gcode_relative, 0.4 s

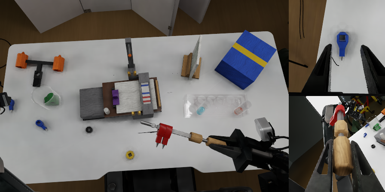R 205 -149 321, 31 93 18, 76 -13 -63, 22. L 435 557 67, 41 8 -91, 21 -98 1, 43. Camera 159 29 895, 30 -2 -95, -6 -100 0

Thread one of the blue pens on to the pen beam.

T1 G91 G1 X0.0 Y0.0 Z0.0 A0.0 B0.0 C0.0 S0.0
T2 G91 G1 X0.5 Y1.2 Z-2.5 A0.1 B0.0 C0.1 S44.4
